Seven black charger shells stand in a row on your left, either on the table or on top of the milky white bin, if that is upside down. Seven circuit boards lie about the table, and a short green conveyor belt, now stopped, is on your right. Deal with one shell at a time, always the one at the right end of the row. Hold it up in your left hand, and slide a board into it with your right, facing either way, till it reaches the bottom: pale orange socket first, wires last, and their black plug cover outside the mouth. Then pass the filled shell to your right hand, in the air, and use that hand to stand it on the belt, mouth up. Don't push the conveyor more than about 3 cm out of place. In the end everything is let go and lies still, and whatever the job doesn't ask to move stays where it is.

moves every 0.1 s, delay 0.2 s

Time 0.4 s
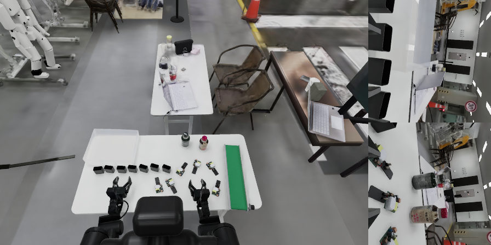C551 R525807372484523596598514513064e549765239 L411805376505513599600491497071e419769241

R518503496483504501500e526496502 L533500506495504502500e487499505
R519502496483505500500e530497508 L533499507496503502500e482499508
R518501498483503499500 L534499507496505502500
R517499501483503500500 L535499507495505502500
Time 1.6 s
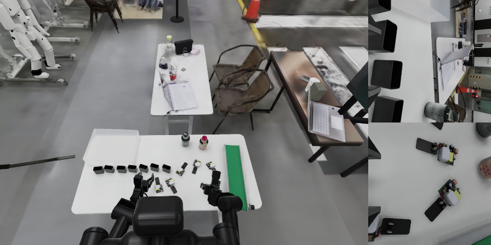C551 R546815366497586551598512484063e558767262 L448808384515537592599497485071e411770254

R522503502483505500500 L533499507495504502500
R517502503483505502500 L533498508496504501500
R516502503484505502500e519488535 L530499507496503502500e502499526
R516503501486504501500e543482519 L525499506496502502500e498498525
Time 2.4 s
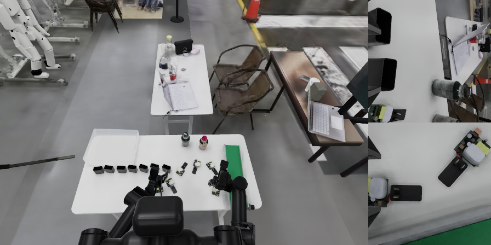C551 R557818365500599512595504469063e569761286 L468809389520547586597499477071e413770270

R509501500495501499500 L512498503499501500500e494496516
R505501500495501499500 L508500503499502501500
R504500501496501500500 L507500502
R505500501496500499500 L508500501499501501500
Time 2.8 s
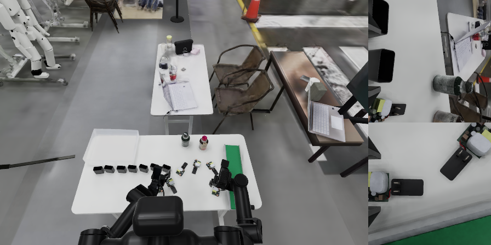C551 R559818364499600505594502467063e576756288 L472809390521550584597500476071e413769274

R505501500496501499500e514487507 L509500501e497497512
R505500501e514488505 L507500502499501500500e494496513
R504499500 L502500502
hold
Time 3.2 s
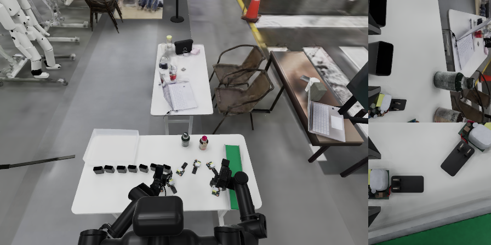C551 R560819364500600500594500466063e579753291 L475809390521551583597499475071e412768276

hold
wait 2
R501500502 L500513501
R500501503 L500525501
R500502503 L502530503
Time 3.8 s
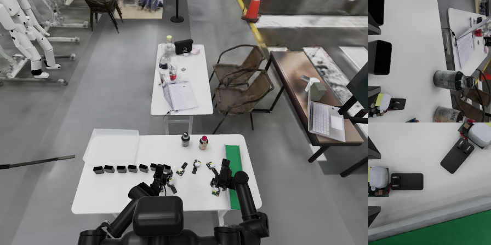C551 R561819364500600500594500466063e581752291 L474811391522551583597500475071e412768278

R499503502500499501500e512488505 L504527506
R498502502e515485505 L503516506e502497512
R504501501 L504509508e500496515
R499501502 L503506512
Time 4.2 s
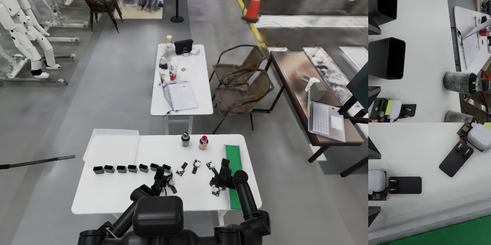C551 R561820365500600500594500466063e583750292 L475821392522552583597499475071e415768280

R500502503 L503504510
R500502503e508490506 L504500507
R498505502e508489506 L503499503500502500500
R502507501 L503498500500504500500e490495509
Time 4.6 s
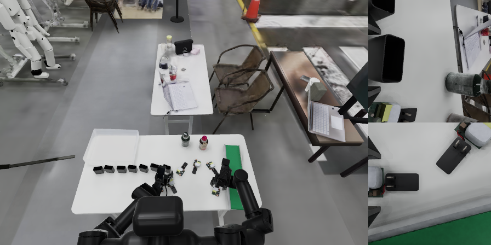C551 R560820366499600500594501466063e585747293 L475823396521552583597500475071e414767284

R500508500 L502499499501504500500e487494510
R500508500 L501497501502504501500
R498508500 L501500499500505501500
R498508500e501496505 L501500499500505500500
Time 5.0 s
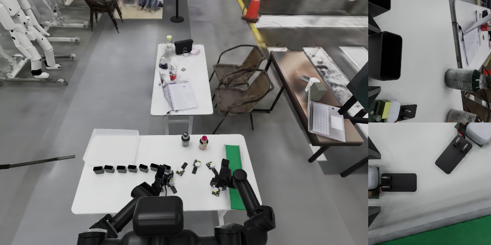C551 R561823366500600500594500467063e586745295 L476823396525551582595500470071e412765286

R498506501e503495505 L500498500500503500500
R502502500 L501498500
L501498500
L502499500
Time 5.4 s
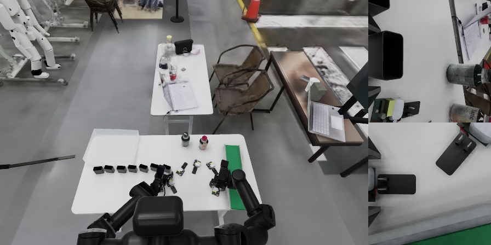C551 R560826366500600500594500467063e587745295 L476823396529552580594500466071e410765287

hold
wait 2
R500500501500499500460 L501499500500500499460
R500500501500499500460 L501499500500500499460
R501500501500500500460 L500499500500500500460
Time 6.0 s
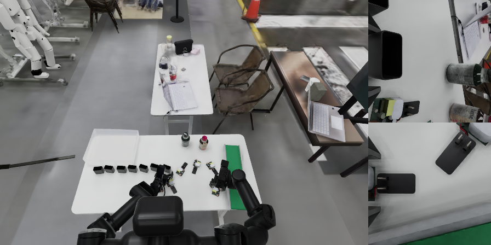C551 R560826366500600500595500467052e587744295 L477823395529552580594500466060e410765287

R500500500500500500460 L500500500500500500460
R500500500500500500460 L500500500500500500460
R499500500500500500460 L500500500500500500460
hold
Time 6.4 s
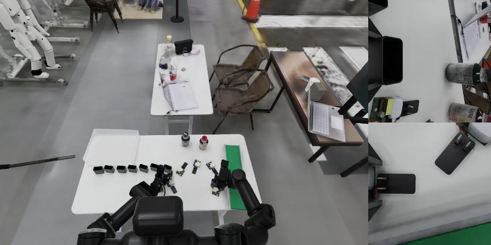C551 R561825366500600500595500467047e587744296 L477823396529552580594500466056e410765287

hold
R499496500 L499497499
R499492500 L499493497
R499485500501499501490 L499487493500502500490
R499481499502498501490 L500483490500504500490
R494480498506495503490 L500485491501505500490
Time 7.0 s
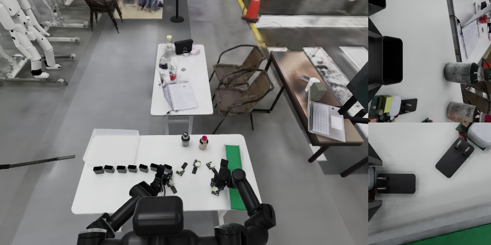C551 R559821366499600501595502468047e589743294 L477819394531552580593500464056e407764286

R490480498508493504490e517488487 L501488491501505500490
R487483496510490505490e518488485 L502493490500507501490
R484485496512488506490 L504494490500509501490
R482487494512488507490 L503494491500510501490
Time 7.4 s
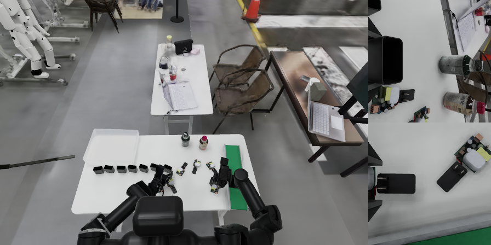C551 R555813367492599512597511478047e593740291 L478815390537551577590500457056e403763286

R483487495512488507490 L504495491500510500490
R483487495512488507490 L504496491500510500490
R483486495512489507490 L504496490500511501490
R483486495512489507490 L504495491501511501490
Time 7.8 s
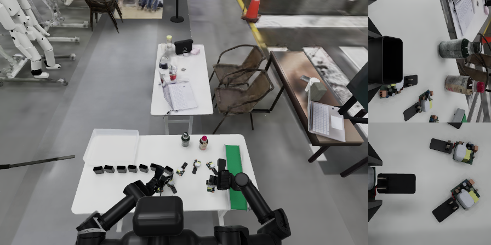C551 R547807366477593527597525499047e598737284 L481813386548552571583499444056e398761286

R482487495512488507490 L504495491501511501490
R482487495512488507490 L504495491500511500490
R482487495512489507490 L504495492501511500490
R482487494512489507490 L504495492501510501490
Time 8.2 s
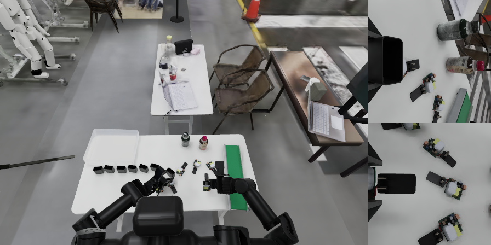C551 R539801365460583538592534521047e602734277 L483811382559552562573499432056e394759288

R482487494512488507490 L504496491500510501490
R482487494512488506490 L504495491501511501490
R482487495512489507490 L503496492501511501490
R481488494512488507490 L504496491501511500490
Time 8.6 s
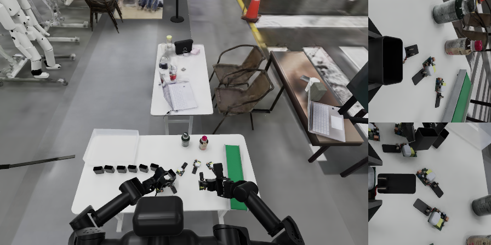C551 R531794364445570545582538543047e605731272 L486810378568552552562500421056e391756290

R482488494512488507490 L504496492501510500490
R481488494512489507490 L503498492500510501490
R481489494511489507490 L503497492500511501490
R480488494511488508490 L502496493501511501490
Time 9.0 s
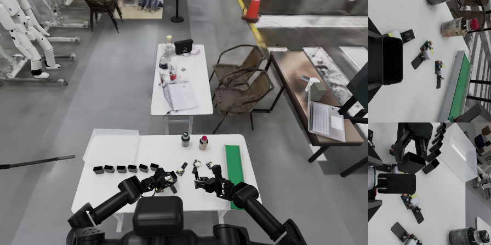C551 R523787363430554546569536563047e605730269 L489808374576551541548499412056e389754292

R481488496512489508490 L502497493501510501490
R481489497512489507490 L503497492500510501490
R481488496512489507490 L503497491500510501490
R481485499512489508490 L503496493501510500490
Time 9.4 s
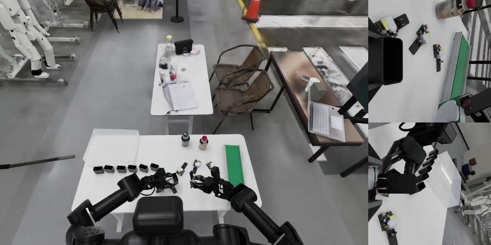C551 R515782361416538540552531580047e603734268 L491806370581551528534499406056e389752295

R481485499512489508490 L503497492501511500490
R481486500513489508490 L503498492500511501490
R481487500513489508490 L504497492500510501490
R488493501507494505490 L503497497501506500490
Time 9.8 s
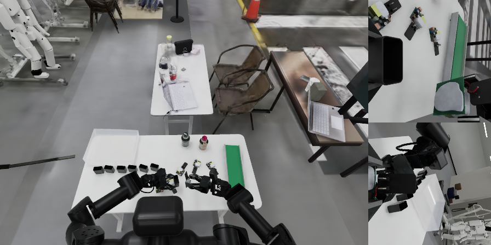C551 R507775359407520530534520592047e599740269 L493805366584551515518499402056e389750298

R489497503506495504490 L503498497501505500490
R487497501509493504490 L503499494500506500490
R486497502508493505490 L503498494500507500490
R492498502504496503490e487512505 L501499498501504501490
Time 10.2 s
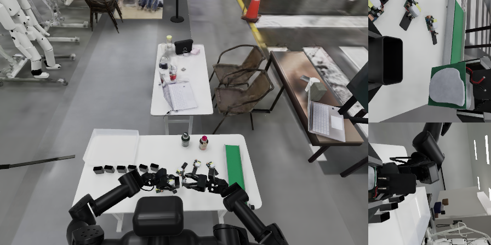C551 R501773359403510522523511597047e594746272 L494803363586551507509500400056e390749300

R494500503503497502490 L502499498501504501490
R494500502504497502490 L503499496500505500490
R493501502504497503490 L503498496500505500490
R493500501504497503490 L502498496500505500490
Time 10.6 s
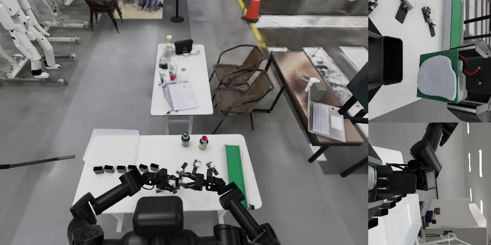C551 R498773359401505516516506598047e588751274 L495803362586551501502500400056e390748301

R492501502504497502490 L502498495501506500490
R493500502504497502490 L502499496501505501490
R496500502502498501490
hold
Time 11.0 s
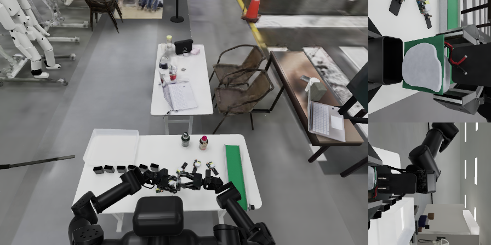C551 R495773359401501512512501599047e585754276 L496802360586551495494500400056e391748303

hold
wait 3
R501503500501498501490
R501505500501496501490
R501507501501496501490
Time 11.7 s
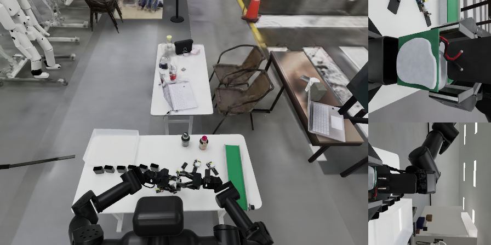C551 R495774359400500509509500600047e583755278 L496802360585552495493500400056e392748303

R501505501502497501490
R501506501
R501506501
R500507501
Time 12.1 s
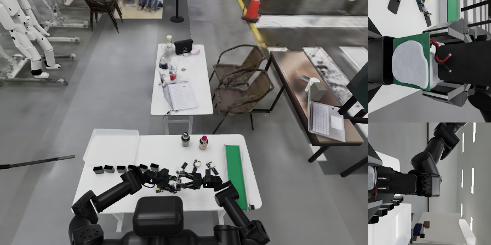C551 R496777360400499505505499600047e580756280 L496802360585552495493500400056e392748303

R500507501
R500507500
R500507500
R500507500
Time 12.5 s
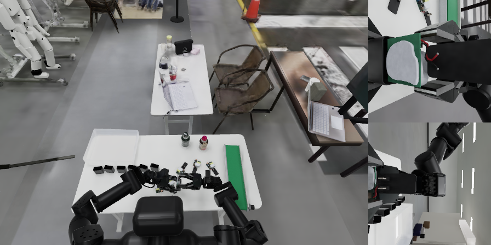C551 R496779360400499505505499600047e579757280 L496802360585552495493500400056e392748303

R500507500
R500507500
R499507500
R500507501
